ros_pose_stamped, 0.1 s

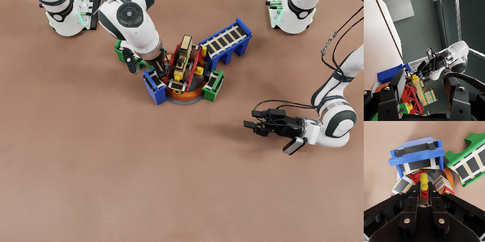R 343 -62 171, -11 16 -98, -92 -38 5, 16. L 553 243 202, -14 -96 22, -25 25 93, 58. Camera 859 22 1059, -33 -1 -94, 0 100 -1
right_pose: {position: {x: 0.3426, y: -0.0625, z: 0.1708}, orientation: {x: -0.827, y: 0.554, z: 0.091, w: 0.034}}
right_gripper: {position: 0.0160}
left_pose: {position: {x: 0.5528, y: 0.2432, z: 0.2016}, orientation: {x: 0.608, y: -0.134, z: 0.059, w: 0.780}}
left_gripper: {position: 0.0580}

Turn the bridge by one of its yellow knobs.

right_pose: {position: {x: 0.3278, y: -0.0719, z: 0.1726}, orientation: {x: -0.798, y: 0.596, z: 0.082, w: 0.043}}
right_gripper: {position: 0.0000}
left_pose: {position: {x: 0.5526, y: 0.2429, z: 0.2018}, orientation: {x: 0.607, y: -0.134, z: 0.058, w: 0.781}}
left_gripper: {position: 0.0577}
